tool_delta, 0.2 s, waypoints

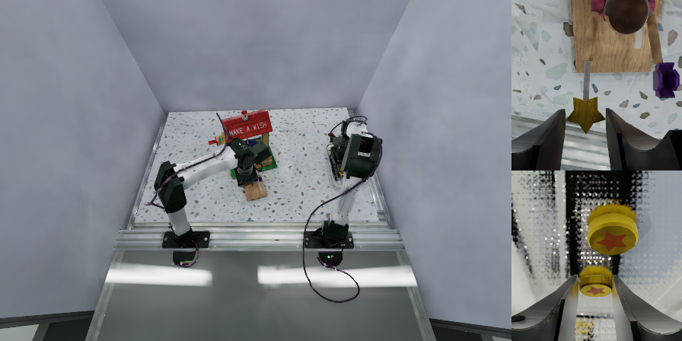R 378 916 544, 2 100 -9, 99 0 17, 25. L -75 803 415, -8 96 26, 96 1 27, 28. Camera 932, -4 86 51, 100 5 0

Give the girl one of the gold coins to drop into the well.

R499499497500500500497 L500500500500500500497
